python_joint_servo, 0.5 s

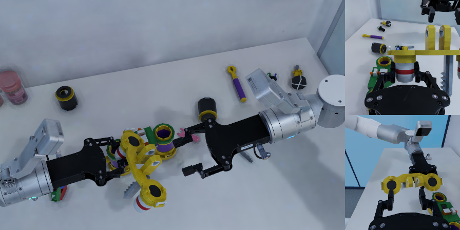R joints 81 48 -102 -71 80 -18 68, 456 -84 214, -7 98 -18, 100 8 0, 46. L joints -51 38 61 -69 -55 -3 -53, 514 22 154, 19 -97 -14, -98 -20 5, 30. Camera 205 -3 744, 53 -12 -84, -21 -98 0
right.servo_j([1.417, 0.838, -1.775, -1.236, 1.399, -0.316, 1.190])
right.gripper.move(0.046)
left.servo_j([-0.889, 0.660, 1.067, -1.213, -0.954, -0.051, -0.924])
left.gripper.move(0.030)

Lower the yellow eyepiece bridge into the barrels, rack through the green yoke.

left.servo_j([-0.910, 0.604, 1.076, -1.157, -0.946, -0.101, -0.999])
left.gripper.move(0.000)
